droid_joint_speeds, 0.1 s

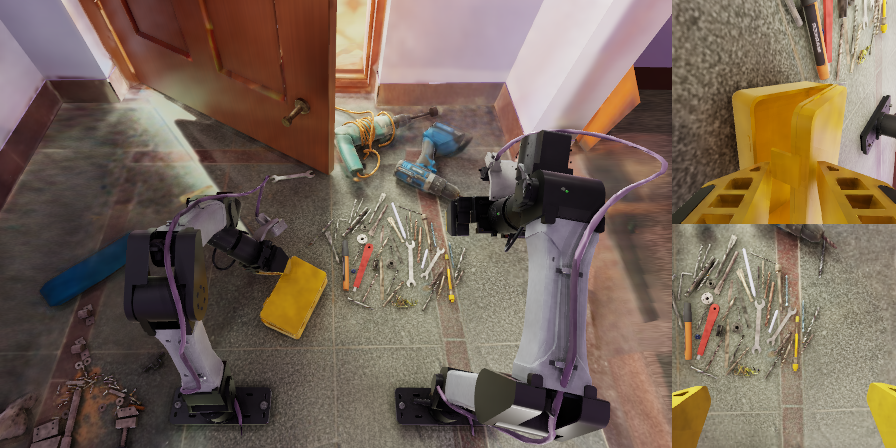R joints -12 78 97 -84 -6 -11, 273 -271 301, 44 1 -90, 1 -100 -1, 94. L joints 2 106 67 -64 46 28, 278 119 81, -15 -73 -67, -27 -62 73, 27. Camera -93 8 873, 53 -1 -85, 0 -100 2

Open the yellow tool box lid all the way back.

[0.00, 0.00, 0.00, 0.00, 0.00, 0.00, 0.00, 0.00, 0.03, 0.02, -0.03, 0.01, 0.03, 0.76]
